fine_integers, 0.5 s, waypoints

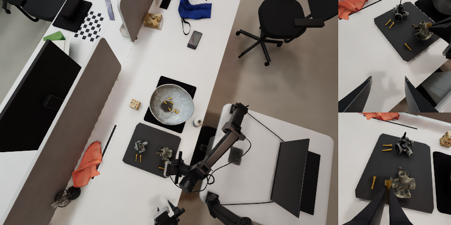R 333 177 126, 74 6 -67, 18 -98 11, 8. L 286 377 168, 54 -39 -74, -58 -81 0, 59. Camera 378 61 967, 6 -19 -98, -94 -34 1
33288,17697,12557,28239,3333,12684,837,28627,37710,16829,26146,-8398,10031,5936

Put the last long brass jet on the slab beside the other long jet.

33225,20611,7834,27494,3749,13628,0,28637,37715,16850,26151,-8396,10014,6020
